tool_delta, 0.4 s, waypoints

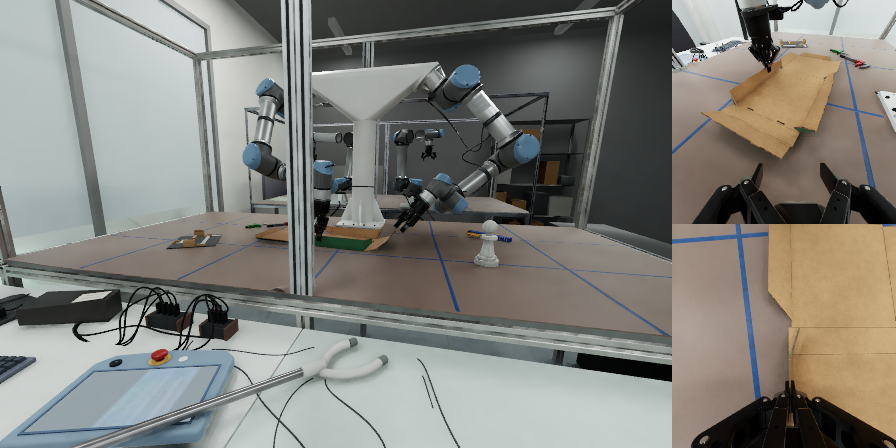R -72 302 1194, -7 99 10, 39 -7 92, 4. L 289 288 1307, -67 74 -7, -10 0 100, 88. Camera 341, 0 20 98, 100 0 0

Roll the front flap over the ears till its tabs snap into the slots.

R500500500500500500496 L485499523500504500500
